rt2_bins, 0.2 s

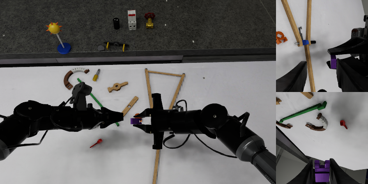R 285 -32 168, 23 74 -63, -95 4 -31, 18. L 294 35 193, 22 -81 -55, -29 -59 76, 38. Camera 91 -23 710, 48 -2 -88, -5 -100 0

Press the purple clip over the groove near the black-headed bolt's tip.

0 130 128 128 130 131 124 255 128 128 128 128 128 128 156
